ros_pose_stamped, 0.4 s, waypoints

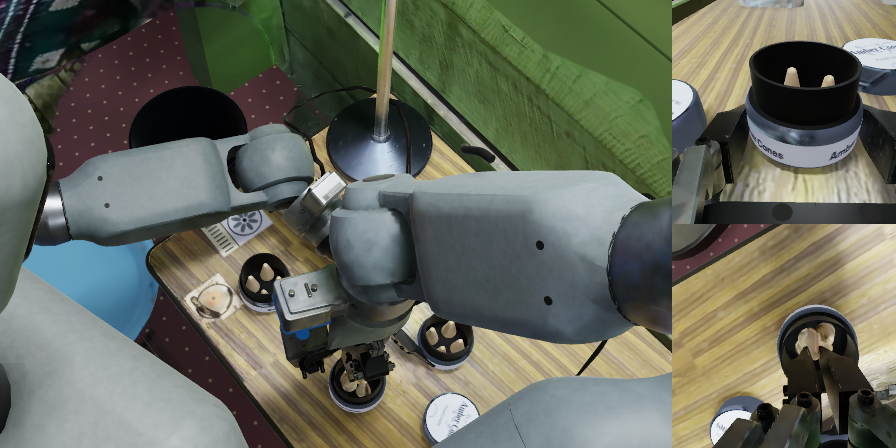R 251 -107 67, -12 1 -99, 63 78 -6, 8. L 360 -171 14, -16 -95 -27, -98 17 -1, 62. Camera 22 -237 960, 37 25 -89, 55 -83 0
right_pose: {position: {x: 0.2514, y: -0.1066, z: 0.0667}, orientation: {x: -0.333, y: -0.941, z: 0.013, w: 0.058}}
right_gripper: {position: 0.0075}
left_pose: {position: {x: 0.3596, y: -0.1708, z: 0.0138}, orientation: {x: 0.511, y: -0.611, z: 0.391, w: 0.461}}
left_gripper: {position: 0.0619}

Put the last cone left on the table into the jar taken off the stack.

right_pose: {position: {x: 0.2497, y: -0.1077, z: 0.0467}, orientation: {x: -0.334, y: -0.941, z: 0.014, w: 0.057}}
right_gripper: {position: 0.0000}
left_pose: {position: {x: 0.3596, y: -0.1701, z: 0.0137}, orientation: {x: 0.513, y: -0.611, z: 0.390, w: 0.460}}
left_gripper: {position: 0.0549}
